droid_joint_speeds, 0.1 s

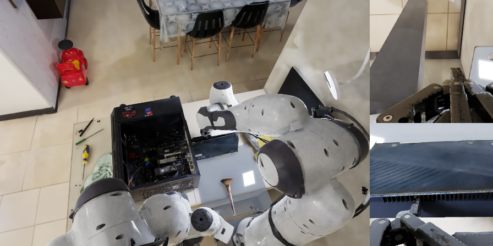R joints 14 6 -8 -137 2 136 2, 461 -260 111, -14 1 -99, 0 100 1, 88. L joints -69 22 -9 -151 10 189 2, 71 -166 1, -1 -28 -96, 100 0 -1, 0. Camera 4 0 1041, 52 -12 -85, -22 -98 0

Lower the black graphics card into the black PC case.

[0.00, -0.04, 0.00, -0.05, 0.00, -0.04, 0.00, 0.00, -0.02, 0.01, 0.01, -0.01, -0.01, 0.01, 0.00, 1.00]
